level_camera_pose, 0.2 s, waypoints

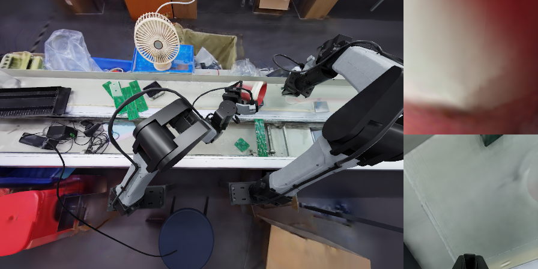R 388 480 365, -4 96 29, 87 17 -47, 8. L 181 463 352, 53 2 85, 38 89 -25, 73. Camera 559, 3 95 32, 100 -3 0
R597620341496596529587517453008 L545616338553502585538589475073

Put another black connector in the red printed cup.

R585610333471590533579542456000 L545616338553502585538589474061
